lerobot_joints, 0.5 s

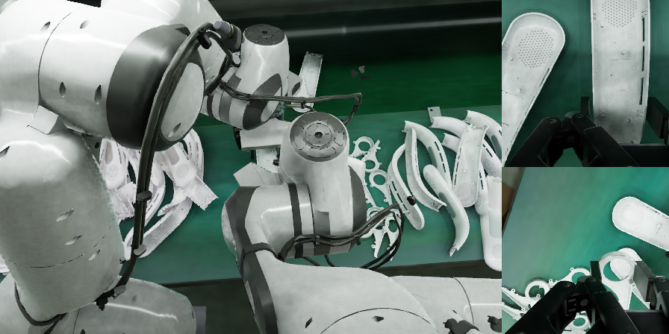R joints -2 -45 57 -175 50 145 64, 269 -56 145, 23 -1 -97, 84 51 19, 40. L joints -10 19 -15 -138 3 151 -35, 421 8 37, -10 -1 -99, -11 99 0, 60. Camera -96 11 939, 47 3 -88, 2 -100 -2
{"right_j1.pos": -1.6, "right_j2.pos": -44.8, "right_j3.pos": 56.5, "right_j4.pos": -175.1, "right_j5.pos": 50.5, "right_j6.pos": 145.1, "right_j7.pos": 64.1, "right_grip.pos": 45, "left_j1.pos": -10.4, "left_j2.pos": 18.6, "left_j3.pos": -15.0, "left_j4.pos": -137.8, "left_j5.pos": 2.9, "left_j6.pos": 150.6, "left_j7.pos": -34.9, "left_grip.pos": 68}

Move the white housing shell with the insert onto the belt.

{"right_j1.pos": -0.1, "right_j2.pos": -43.4, "right_j3.pos": 54.5, "right_j4.pos": -174.8, "right_j5.pos": 47.7, "right_j6.pos": 146.0, "right_j7.pos": 43.0, "right_grip.pos": 0, "left_j1.pos": -10.4, "left_j2.pos": 18.6, "left_j3.pos": -15.0, "left_j4.pos": -137.7, "left_j5.pos": 2.9, "left_j6.pos": 150.6, "left_j7.pos": -34.9, "left_grip.pos": 9}
